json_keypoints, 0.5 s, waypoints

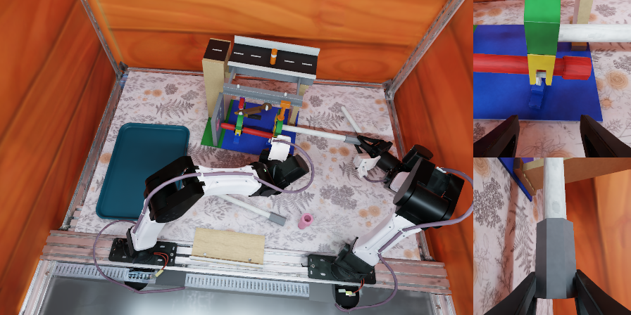R 408 -372 103, 76 63 -17, 25 -4 97, 28. L 335 -86 111, 85 -8 -52, -10 -99 -2, 49. Camera -135 19 940, 47 2 -88, 8 -100 2
{"right": {"points": [317.3, -447.6, 123.7, 402.0, -370.9, 80.0, 414.3, -373.0, 126.4]}, "left": {"points": [232.3, -76.3, 172.7, 331.0, -119.8, 110.0, 338.0, -51.6, 111.2]}}

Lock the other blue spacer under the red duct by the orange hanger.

{"right": {"points": [317.2, -424.2, 126.0, 407.0, -350.1, 95.3, 412.1, -350.9, 114.6]}, "left": {"points": [232.6, -76.3, 173.6, 330.8, -120.1, 109.9, 337.9, -50.9, 111.4]}}
